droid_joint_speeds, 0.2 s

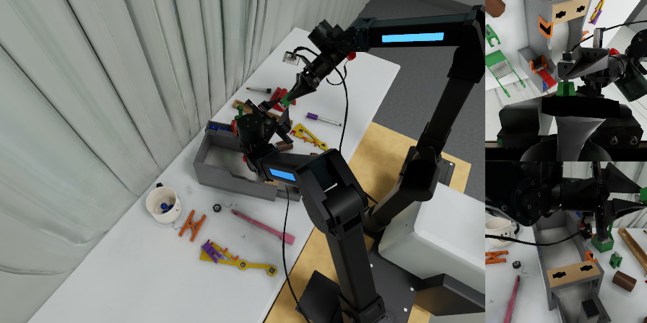R joints -4 100 78 -37 -50 -5, 414 -138 258, 33 77 -55, -42 64 64, 22. L joints -26 127 78 42 60 -139, 426 -111 244, 8 -99 -7, -84 -3 -54, 35. Camera 192 420 874, 30 -42 -86, -83 -56 -1

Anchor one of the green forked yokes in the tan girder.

[0.02, 0.03, 0.05, -0.06, 0.04, -0.08, 1.00, 0.29, -0.34, -0.30, -0.13, 0.04, 0.39, 0.58]
